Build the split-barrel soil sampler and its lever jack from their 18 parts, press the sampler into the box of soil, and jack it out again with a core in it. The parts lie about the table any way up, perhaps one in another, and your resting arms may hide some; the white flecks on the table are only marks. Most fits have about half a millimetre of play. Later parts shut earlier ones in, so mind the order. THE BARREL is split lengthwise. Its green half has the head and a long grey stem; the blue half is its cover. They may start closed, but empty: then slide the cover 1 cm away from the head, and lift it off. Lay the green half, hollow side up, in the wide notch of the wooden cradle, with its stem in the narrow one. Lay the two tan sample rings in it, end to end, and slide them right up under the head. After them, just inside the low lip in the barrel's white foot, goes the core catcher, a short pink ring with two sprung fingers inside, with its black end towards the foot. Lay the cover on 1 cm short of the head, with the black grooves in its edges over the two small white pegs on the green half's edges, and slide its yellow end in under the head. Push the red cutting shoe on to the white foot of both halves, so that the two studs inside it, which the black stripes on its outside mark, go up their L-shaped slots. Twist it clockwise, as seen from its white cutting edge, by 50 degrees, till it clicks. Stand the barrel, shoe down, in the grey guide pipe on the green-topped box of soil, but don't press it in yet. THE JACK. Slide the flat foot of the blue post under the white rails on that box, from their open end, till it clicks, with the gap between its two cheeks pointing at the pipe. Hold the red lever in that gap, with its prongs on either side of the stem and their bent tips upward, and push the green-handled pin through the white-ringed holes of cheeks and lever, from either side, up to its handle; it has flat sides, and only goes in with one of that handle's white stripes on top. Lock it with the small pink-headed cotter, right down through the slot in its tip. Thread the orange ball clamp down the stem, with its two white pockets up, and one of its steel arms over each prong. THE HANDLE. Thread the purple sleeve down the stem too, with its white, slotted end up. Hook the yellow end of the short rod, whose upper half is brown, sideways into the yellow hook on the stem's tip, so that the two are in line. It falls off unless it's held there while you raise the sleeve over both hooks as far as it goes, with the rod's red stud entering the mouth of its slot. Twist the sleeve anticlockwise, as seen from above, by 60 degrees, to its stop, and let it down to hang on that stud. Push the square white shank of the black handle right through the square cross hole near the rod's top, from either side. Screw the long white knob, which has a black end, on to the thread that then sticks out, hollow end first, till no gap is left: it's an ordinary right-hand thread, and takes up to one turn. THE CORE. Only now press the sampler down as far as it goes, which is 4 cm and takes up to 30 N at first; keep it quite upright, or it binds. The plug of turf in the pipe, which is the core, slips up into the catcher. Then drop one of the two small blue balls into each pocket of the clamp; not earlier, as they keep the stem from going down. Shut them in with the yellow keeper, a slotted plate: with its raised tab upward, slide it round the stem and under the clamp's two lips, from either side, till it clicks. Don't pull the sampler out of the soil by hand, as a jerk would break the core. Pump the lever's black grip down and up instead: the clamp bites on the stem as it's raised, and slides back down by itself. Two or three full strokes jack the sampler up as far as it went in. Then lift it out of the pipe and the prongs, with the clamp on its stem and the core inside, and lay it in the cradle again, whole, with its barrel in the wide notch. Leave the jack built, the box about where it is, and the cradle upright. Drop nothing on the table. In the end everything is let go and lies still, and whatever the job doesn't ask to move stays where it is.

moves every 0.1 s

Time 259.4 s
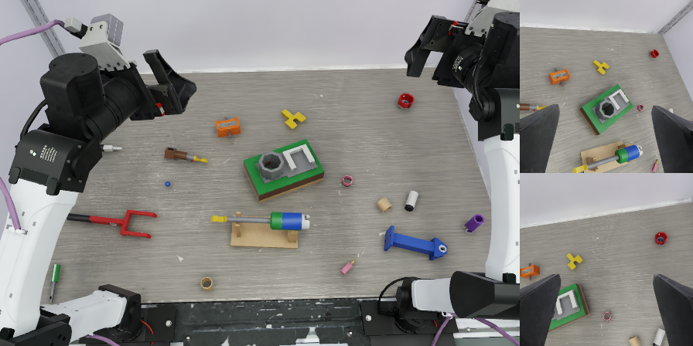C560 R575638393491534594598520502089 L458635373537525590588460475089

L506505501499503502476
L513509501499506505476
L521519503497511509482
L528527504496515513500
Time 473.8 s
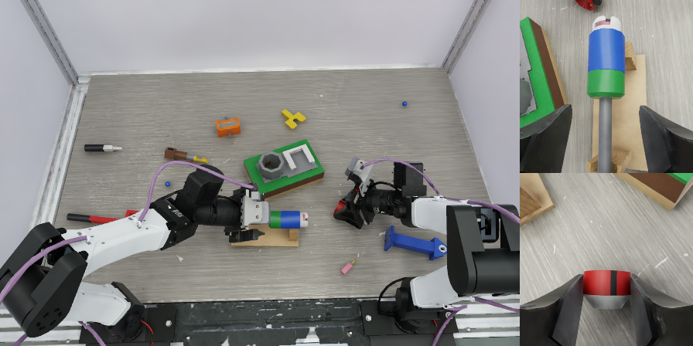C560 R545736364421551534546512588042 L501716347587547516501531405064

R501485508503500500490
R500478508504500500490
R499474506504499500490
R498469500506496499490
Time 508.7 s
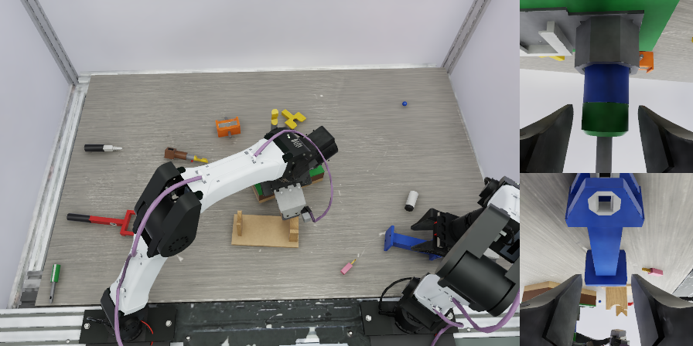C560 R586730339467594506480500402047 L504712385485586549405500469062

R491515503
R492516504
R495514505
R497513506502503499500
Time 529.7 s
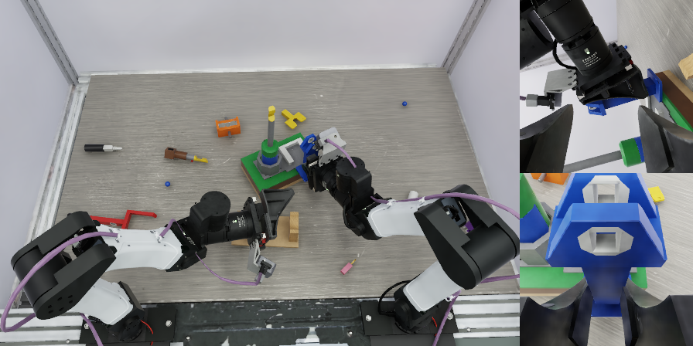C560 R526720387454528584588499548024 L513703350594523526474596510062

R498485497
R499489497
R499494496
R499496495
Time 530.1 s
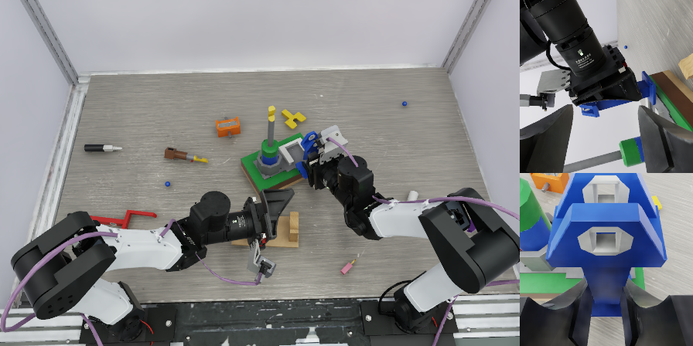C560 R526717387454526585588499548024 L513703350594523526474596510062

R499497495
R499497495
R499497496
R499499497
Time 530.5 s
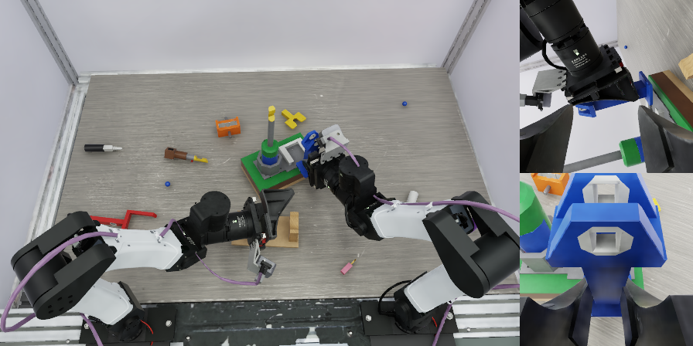C560 R526715387454525585588499548024 L513703350594523526474596510062

R499502497
R500503498
R500502499
hold
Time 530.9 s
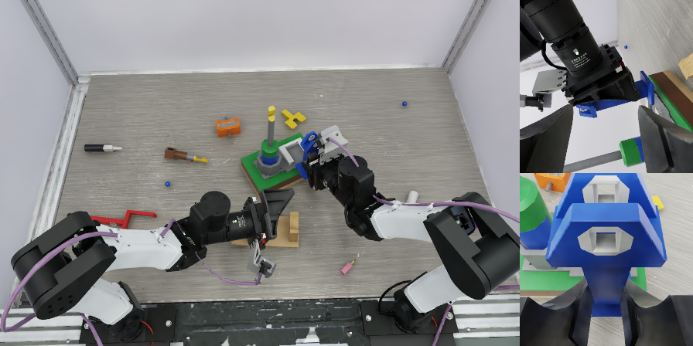C560 R525716386453526584587499549024 L513703350594523526474596510062

hold
hold
R500497505
R499493510502501501490
R498494511
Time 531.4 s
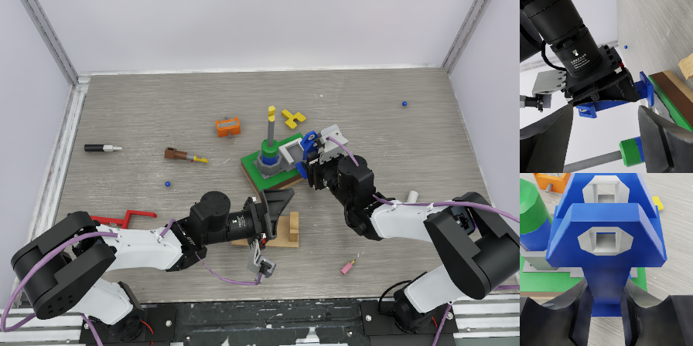C560 R525715387453526585588500548024 L513703350594523526474596510062

R498497511501501500490
R500506508
R502512505
R503512504498501499490
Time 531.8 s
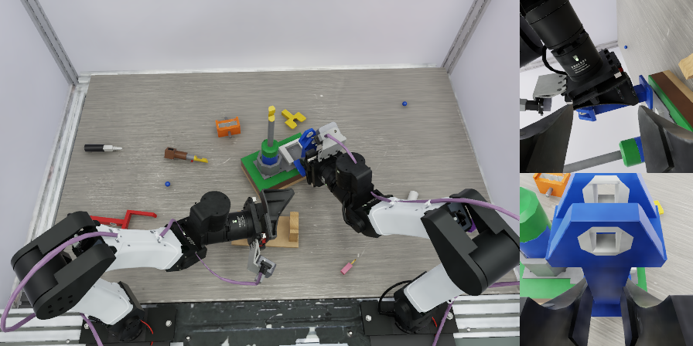C560 R524716388453526585588500548024 L513703350594523526474596510062

R502509504
R502508504
R501509503
R502510504
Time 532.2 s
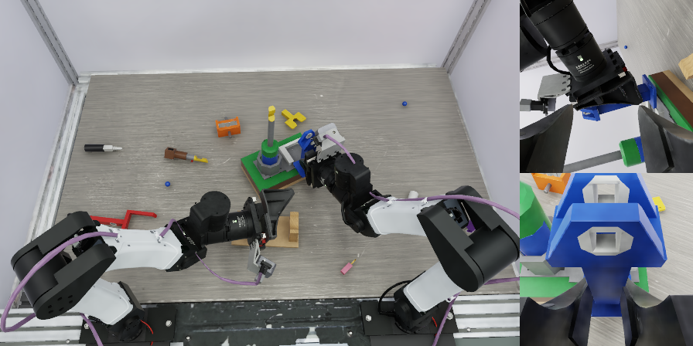C560 R524717388453527584588500548024 L513703350594523526474596510062

R502509503
R502509503
R502509502
R502509502
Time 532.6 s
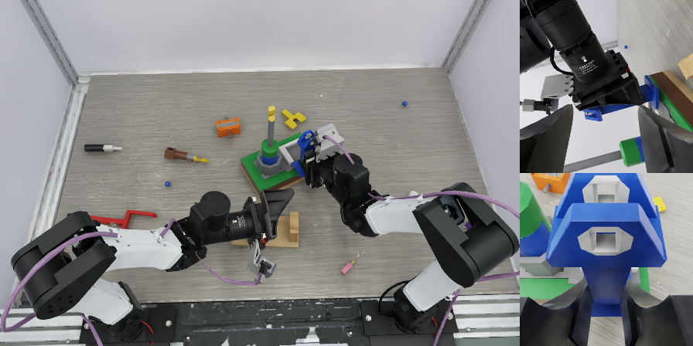C560 R524718389453526584588500548024 L513703350594523526474596510062

R503509501
R503508501
R504508500
R504508500
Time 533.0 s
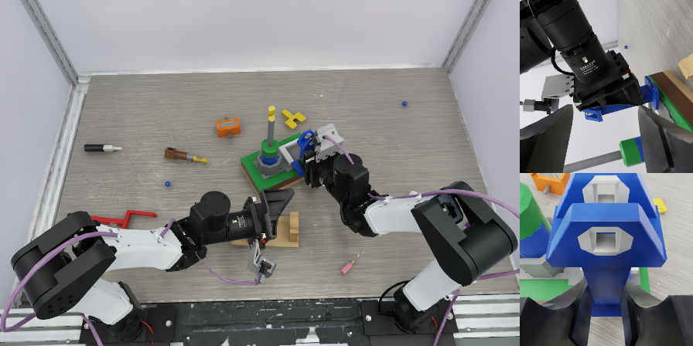C560 R523718389453525585588500548024 L513703350594523526474596510062

R504509500
R504509500
R503507499
R503502500
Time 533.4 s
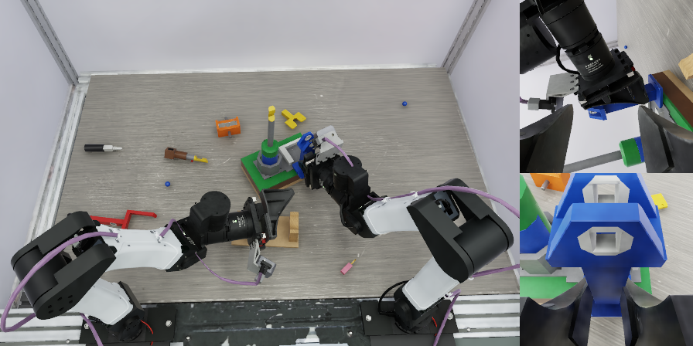C560 R524720389453526585588500548024 L513703350594523526474596510062

R502501501
R502501501
hold
hold
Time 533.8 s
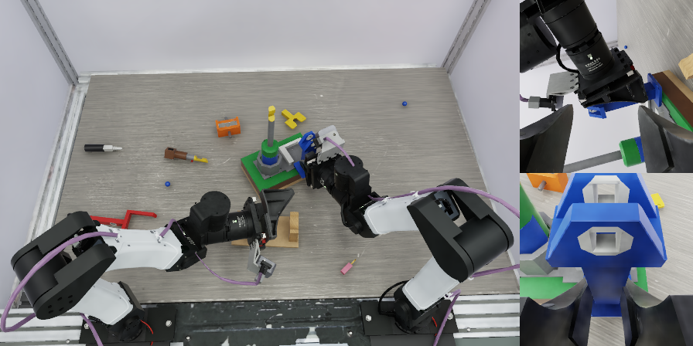C560 R525720389454526585588500547024 L513703350594523526474596510062

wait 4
R496497501501499500490
R493493504502498501490
R492493505
R491493507
R493495508
R494497508501499500490
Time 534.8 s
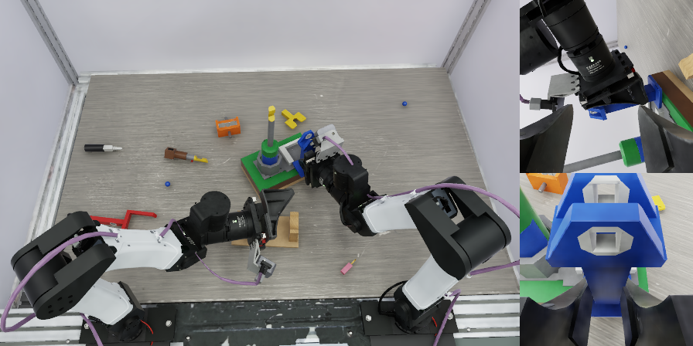C560 R524720390454525585588500548024 L513703350594523526474596510062

R495498507
R495499507
R496500506499500499490
R496501506
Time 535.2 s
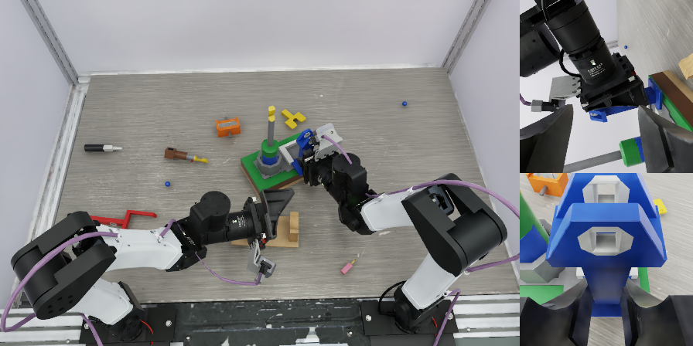C560 R523720391453525585588500548024 L513703350594523526474596510062

R498501504
R498501503
R498501502
R498501502
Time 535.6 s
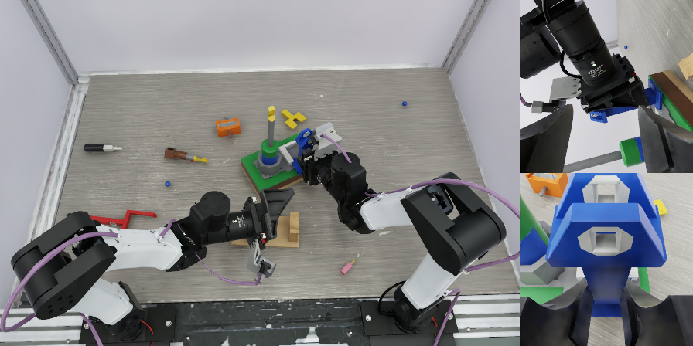C560 R523720392453525585588500548024 L513703350594523526474596510062

R498501502
R498501502
R499501501
hold
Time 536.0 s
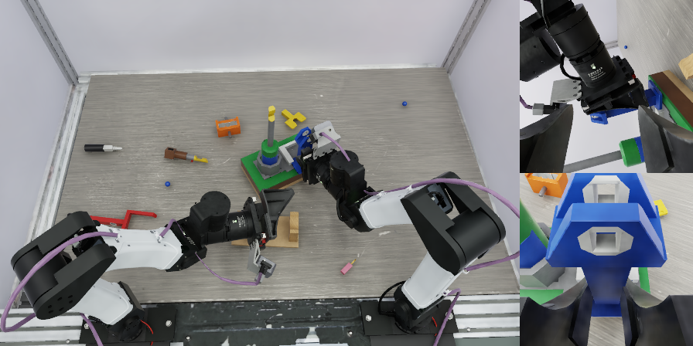C560 R522720392454526585588500548024 L513703350594523526474596510062

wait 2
R497497506501500500490
R493493512502500501490
R492493516
R492493516
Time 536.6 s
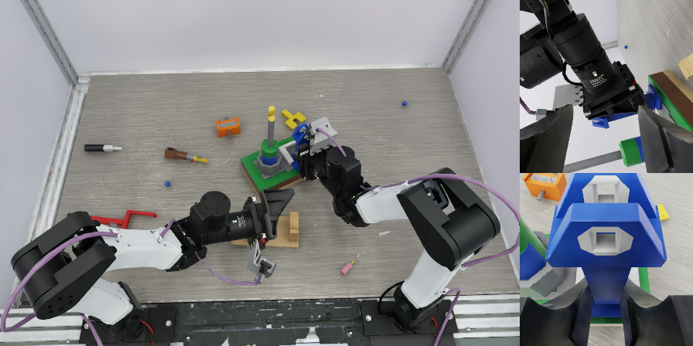C560 R521720395454526585588500548024 L513703350594523526474596510062

R493493514
R494493513
R495493511
R496495509
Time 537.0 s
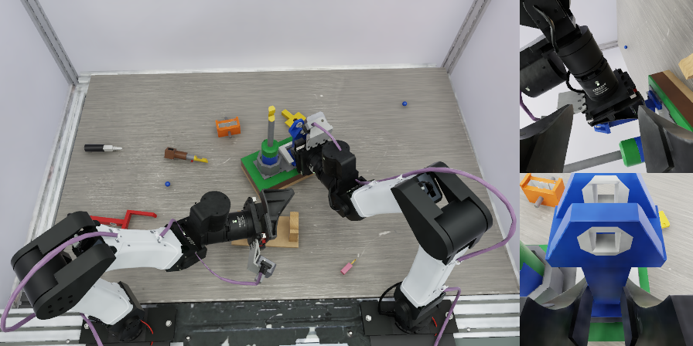C560 R519720398454526585588499548024 L513703350594523526474596510062

R497496508502500501490
R497498508
R497499507501500500490
R499500505
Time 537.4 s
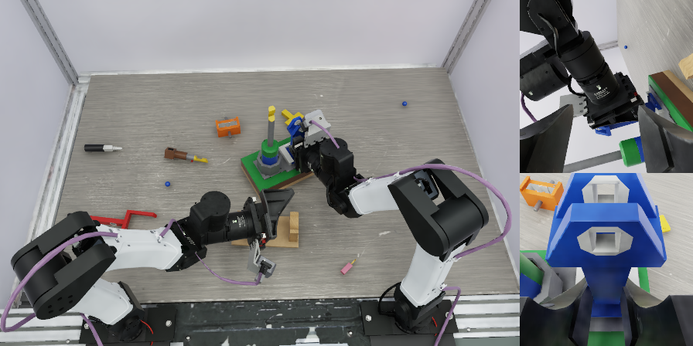C560 R518720400454526585588499547024 L513703350594523526474596510062

R499501503
R500501502
R500501502
R499501502
R499501502
R500501502
R500501502
R499501502
R500501502
R500501502
R500501503
R500501502
R500501502
R500501503
R500501502500500500522
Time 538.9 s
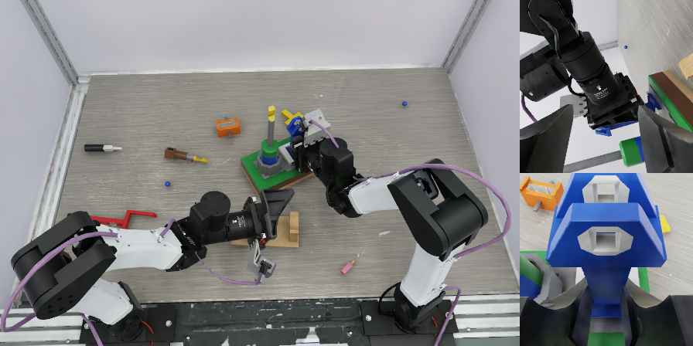C560 R518720400454526585588499547025 L513703350594523526474596510062

R500501502500500500522
R500501502500500500519
hold
R501497500
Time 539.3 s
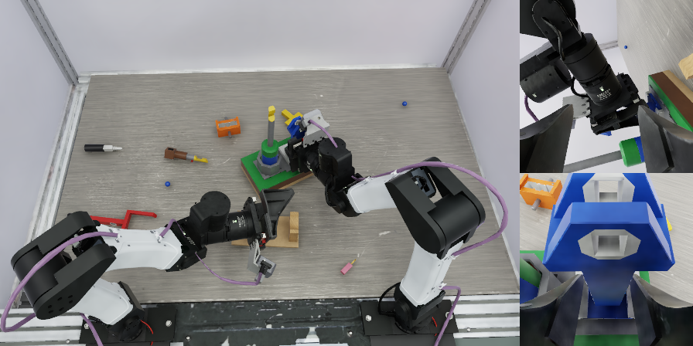C560 R518721401454527585588499547045 L513703350594523526474596510062

R501497500
R501497500
R500497500
R500497500
R500497500
R500497500
R500497500
R500498500
R500498500
R500498500
R500498500
R500498500
R500498500
R500498500
hold
R500496496 L494494507500497501474
R501495491500499500500 L489488513499493502474
R504493486 L475486518497489505480
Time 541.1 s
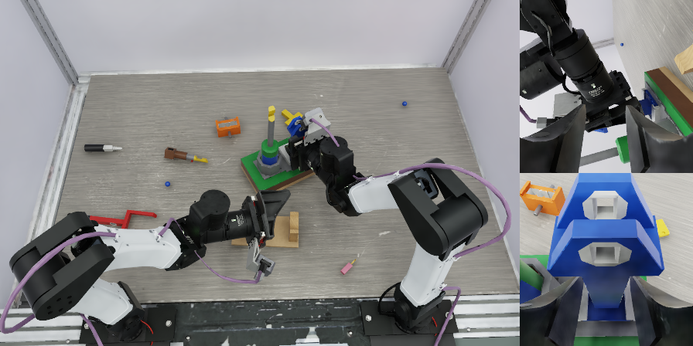C560 R518718401454524585588499547045 L512703352593525529472596508037

R508495480 L465481520495485507500
R507502481497499499500 L468486514495488507500
R509505479496500498500 L464497511492487510500
R512507477495501497500 L460510510489486513500
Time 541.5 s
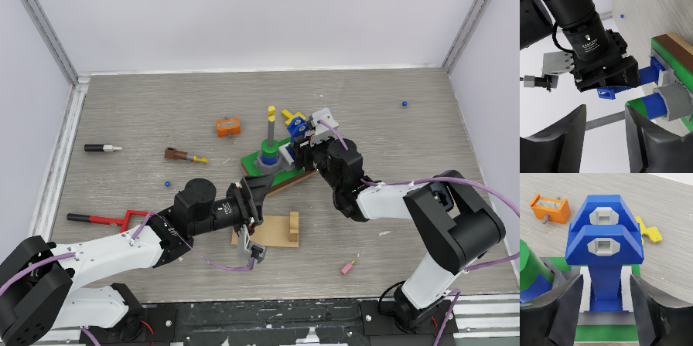C560 R520712398453520586588500548045 L504696356589526538470595505036

R512511477494501496500 L462514508488487512500
R509510468495502496529 L460513510488485512500
R505513460495503496529 L460514511488485512500
R504518462494504496521 L467514509489487510500
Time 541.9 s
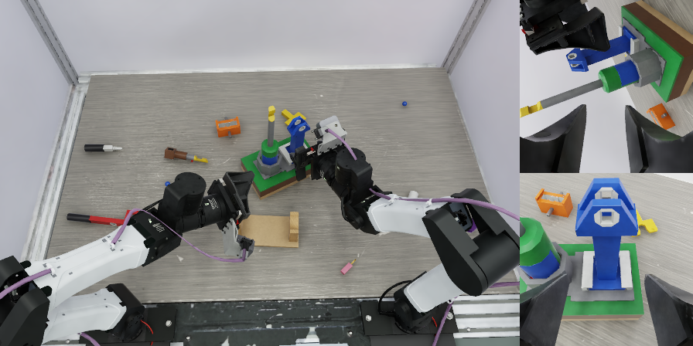C560 R523710389454520586588499547073 L491699360578541548459590490036

R491518463495502498500 L465515509489486510500
R484517467497502499500 L466515508489486510500
R481520468496502500500 L468513508490487509500
R475517485497501500500 L465512509490485509500
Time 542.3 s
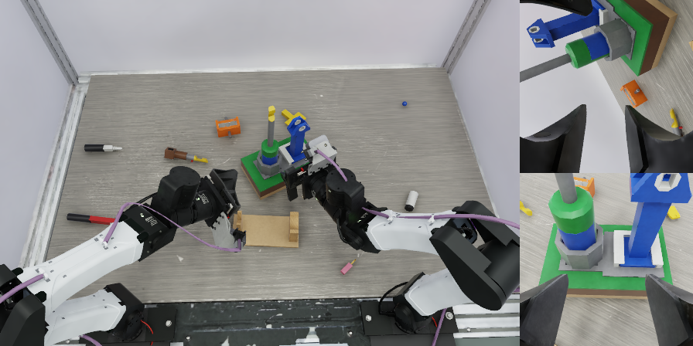C560 R517712378451521584586498551074 L482703363567552552453585476036

R473511505498503501500 L464514508489485509500
R474509516499504501500 L467512507490486508500
R473511518498503501500 L463513508489485509500
R476511515 L459516508488483510500
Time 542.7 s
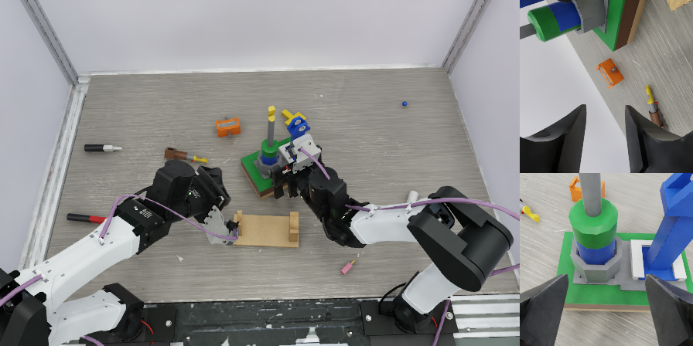C560 R509714382451521585587498550074 L472706366556561556451579463036

R484510510498502501500 L468514505490487509500
R488514506497502500500 L465519503489485510500
R492516502497502499500 L463521502487485511500
R493514501497502499500 L454522503486481512500
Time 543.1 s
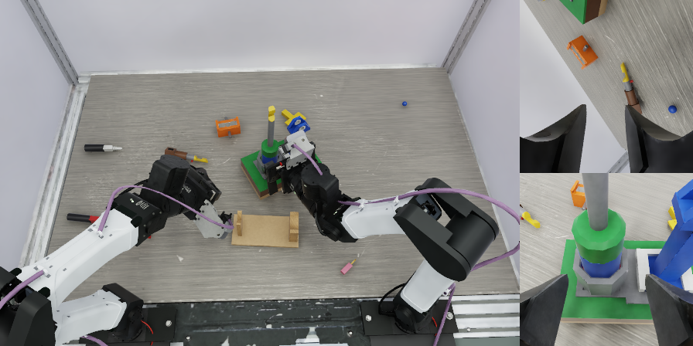C560 R507715384452521585587499550074 L462711368542571557450570449036

R494513500497502499500 L450522504485480513500
R495510499 L449522500484480514500
R495509499 L449522496483480514500
R496510499 L448520492483480514500
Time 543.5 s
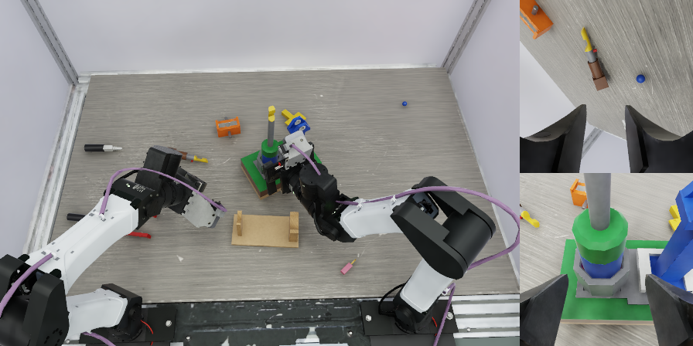C560 R506715384452521585587499549074 L448716370522582553454557432036

R496511499 L448519489483481514500
R497510499 L447517485483481514500
R499507499 L448516483482481514500
R500502500 L448514479481481514500
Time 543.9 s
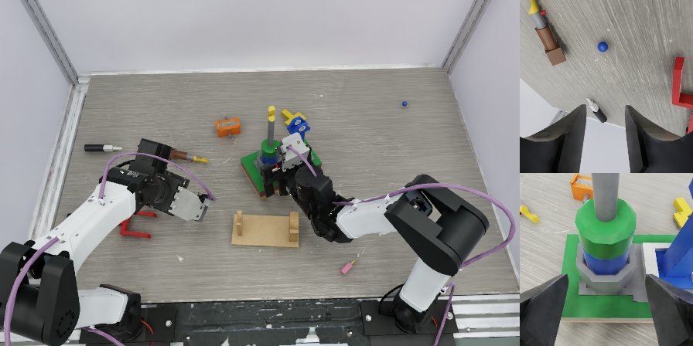C560 R505718384453523585587499548074 L434720368503590544463542417036

L448512476481481514500
L448511473480482514500
L448510470480482514500
L463507474484487511500
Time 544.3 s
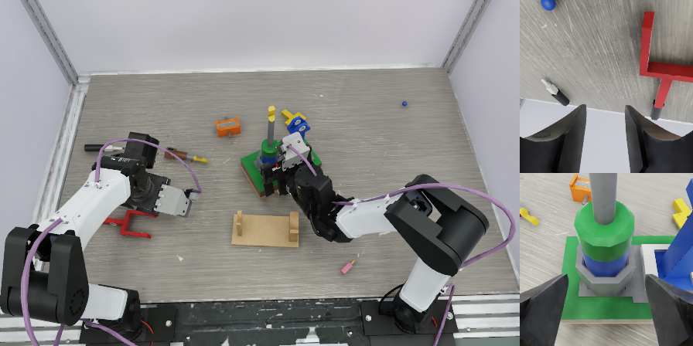C560 R505717384453523586588500548074 L419723364487595529475525406036

L468508471484489509500
L473509470484491508500
L472510470484490507500
L476509474485492506500
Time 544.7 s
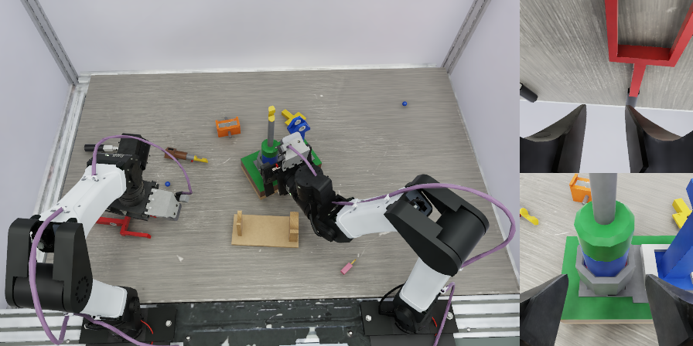C560 R505718384454523585588500548074 L412726359479596517483513402036

L481509477488494505500
L484508481490495504500
L486508483491496503500
L488509483491497503500
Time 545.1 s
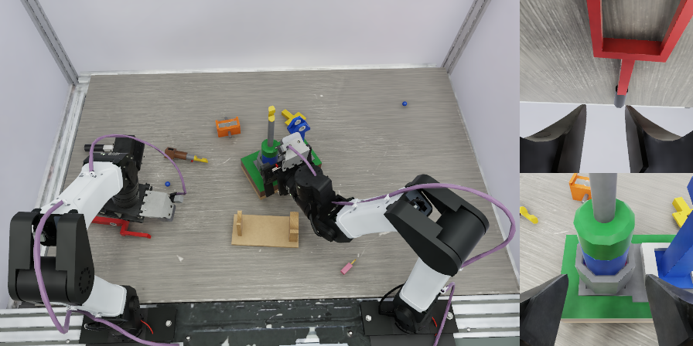C560 R505718384454524585588499548074 L408728357477597512487509401036

L489509483491498503500
L492508484492499502500
L493509485492500502500
L493511485493500502500
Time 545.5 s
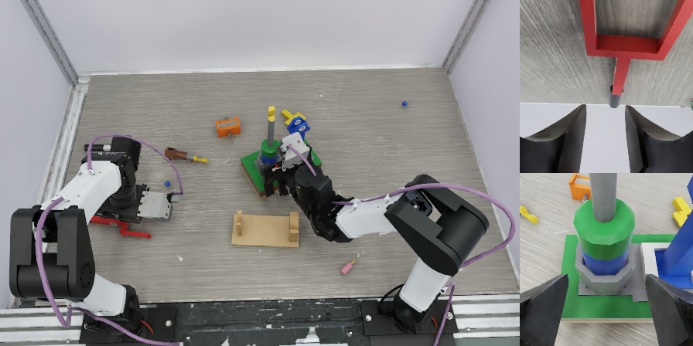C560 R505718384454524585588499548074 L406729356476597509490507401036

L494513486493501502500
L495511486493501502500
L496509487493502502500
L497506488494502501500
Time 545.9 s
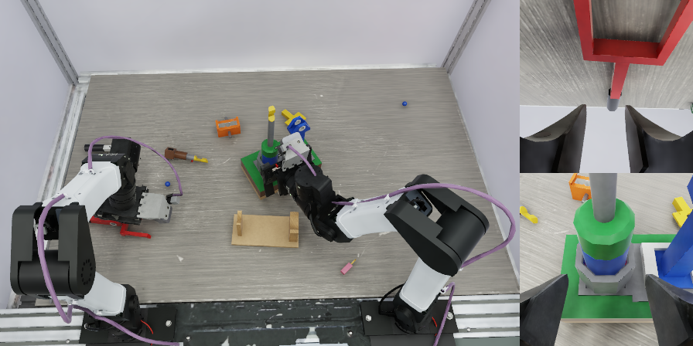C560 R505718384454524585588499548074 L405730356476597508491506401036

L497506487494502501500
L497506486494502501500
L498506486493502501500
L498505487494501501500
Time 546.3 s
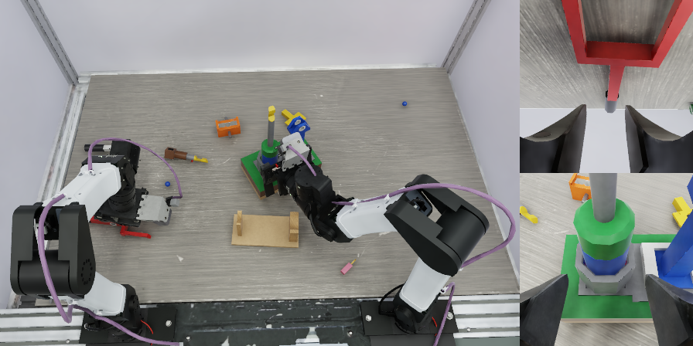C560 R505718384454524585588499548074 L405731355475597507490504401036

L499502491496501501500
L499501493496500501500
L499501494497500501500
L499500496
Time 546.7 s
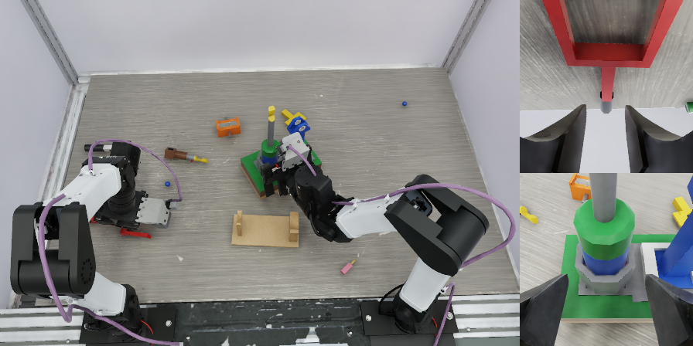C560 R505718384454524585588499548074 L405732353475597504489501401036

hold
hold
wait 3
R497497506501500501500 L499505501
R494495511502500502500 L497510502
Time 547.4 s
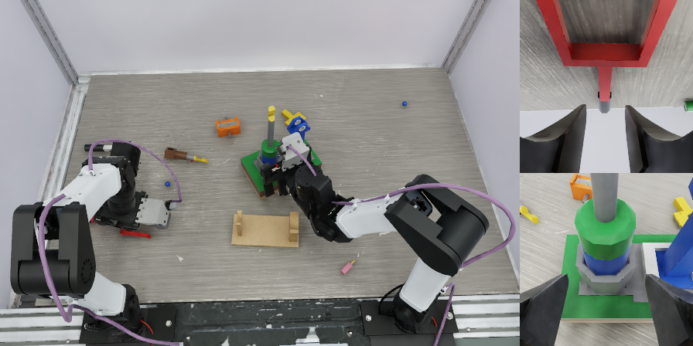C560 R505718384453523585588500548074 L405732352475597503489500401036

R492497515 L494516502
R492501515 L493517505
R495504513 L494514508503501499500
R499505512500501500500 L496510510504501499500
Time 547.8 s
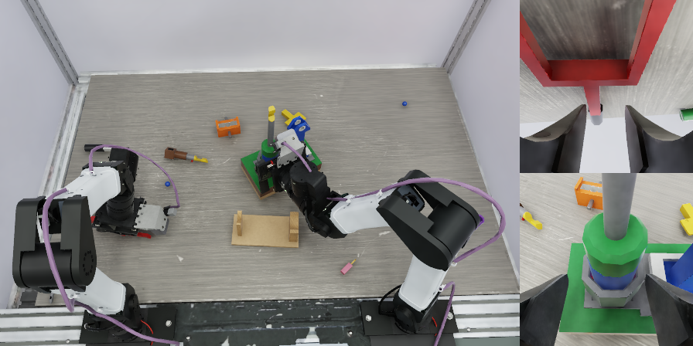C560 R502718386452523585587500549074 L403737350475597499490497401036

R500504512 L496509511504501499500
R500505511 L496509510504501500500
R501506510 L497509509503501500500
R501507509500501500500 L497508508503501500500
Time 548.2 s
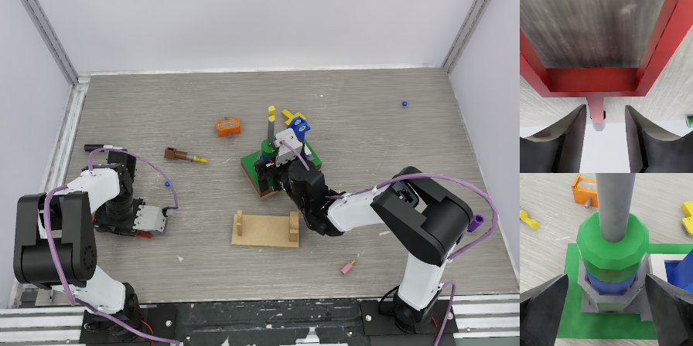C560 R502720388452524585587500549074 L401740351474597500490498401036

R501505510 L497508508503501500500
R501502510 L497506508504500500500
R501501508 L498504507503500500500
R502500507 L500501508503500500500
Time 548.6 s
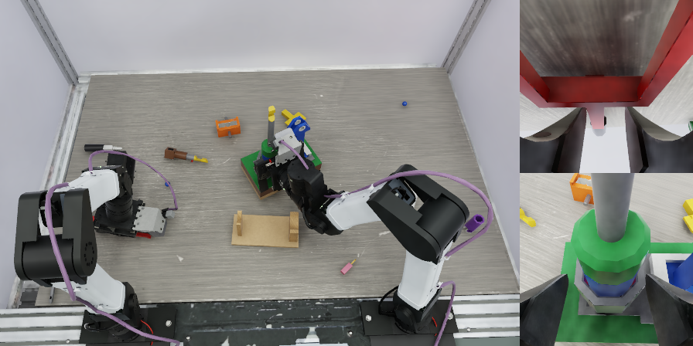C560 R501722389452525584587500549074 L401741351474597501490498401036

R501498506 L500500507503501499500
R502499506 L500500507503501499500
R502499507 L500500507503501499500
R501499506 L500500506
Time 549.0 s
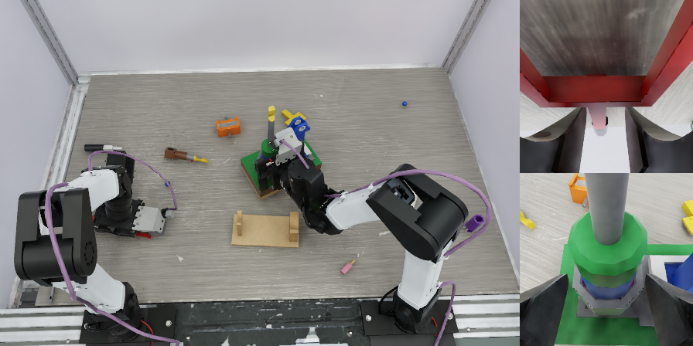C560 R502722389453524585587500549074 L400741352474597502489499401036

R501499504 L501500504
R500498501 L501500503
hold
hold
